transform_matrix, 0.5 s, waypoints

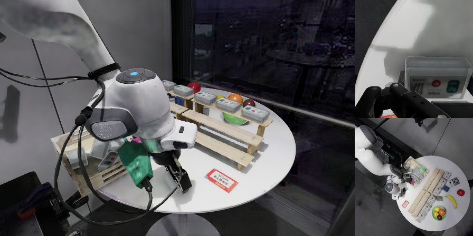R 481 -185 12, 25 -5 -97, 24 97 1, 76. Camera 200 -490 453, 60 64 -49, 73 -69 -1
matrix: -0.938 0.242 0.247 0.481 0.237 0.970 -0.053 -0.185 -0.253 0.009 -0.968 0.012; gripper: 0.076

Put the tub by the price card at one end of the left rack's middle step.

matrix: -0.944 0.218 0.249 0.495 0.212 0.976 -0.051 -0.143 -0.254 0.005 -0.967 0.090; gripper: 0.037
